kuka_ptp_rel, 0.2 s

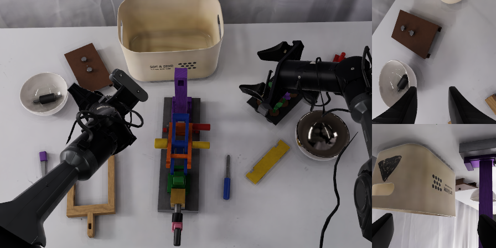R joints -11 123 -96 63 55 81, 524 -172 164, 46 69 -56, -86 50 -9, 84. L joints -33 108 -79 45 45 -15, 456 160 151, 63 23 -74, -46 -66 -59, 30. Camera -3 -4 968, 45 -1 -89, -3 -100 0

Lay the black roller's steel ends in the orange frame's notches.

R: GRIP(84.7)
L: PTP_REL {A1 3.63, A2 1.25, A3 -2.43, A4 -5.23, A5 0.99, A6 11.15}
L: GRIP(28.7)
